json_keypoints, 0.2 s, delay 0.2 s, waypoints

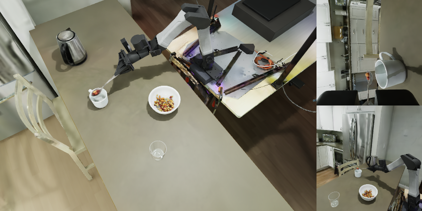R 499 -161 154, 93 -23 -29, -30 1 -95, 1. Camera 772 551 1094, -30 -40 -86, -80 60 0
{"arm": {"points": [388.1, -132.9, 189.0, 502.6, -160.6, 163.6, 496.4, -160.4, 144.0]}}

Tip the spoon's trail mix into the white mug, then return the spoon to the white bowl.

{"arm": {"points": [390.5, -134.0, 189.4, 505.0, -163.0, 166.0, 499.4, -162.9, 146.8]}}
